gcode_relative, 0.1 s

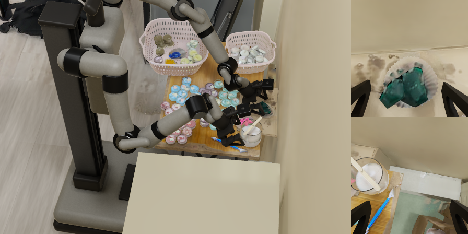R 562 -181 184, 65 17 -74, 26 -97 1, 89. L 641 83 39, 68 -2 -73, -4 -100 -1, 81. Base. Camera 558 -1402 1782, -11 61 -78, 98 18 0

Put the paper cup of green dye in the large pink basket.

T1 G91 G1 X0.0 Y0.0 Z0.0 A0.0 B0.0 C0.0 S89.9
T2 G91 G1 X2.0 Y0.6 Z-2.5 A0.0 B0.0 C0.0 S82.3
